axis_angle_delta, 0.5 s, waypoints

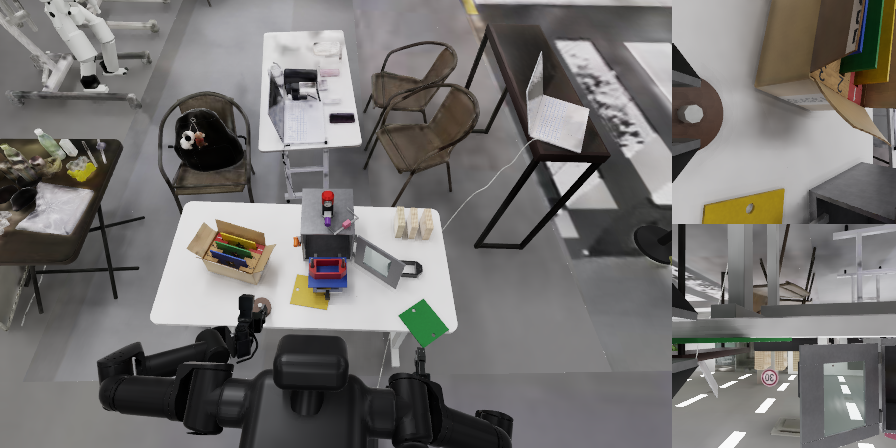R 265 -367 2, 100 -5 -1, 1 0 100, 29. L 366 245 76, 76 0 -65, 0 -100 0, 40. Camera -106 -48 1380, 56 2 -83, 6 -100 2

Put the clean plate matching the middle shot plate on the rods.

right position: 2.8 -1.3 0.1; rotation: -0.12 -0.21 -0.97 0.4; gripper: 2.8
left position: 0.0 0.0 0.0; rotation: -0.55 0.83 -0.09 0.1
